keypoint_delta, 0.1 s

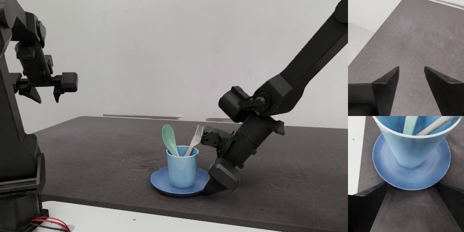R 84 272 521, -54 82 17, 30 0 95, 86. L -379 105 719, -15 76 63, 97 0 23, 44. Camera 289, 0 21 98, 100 0 0

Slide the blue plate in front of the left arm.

R490500509504500499495500493 L500500500504500501496500499
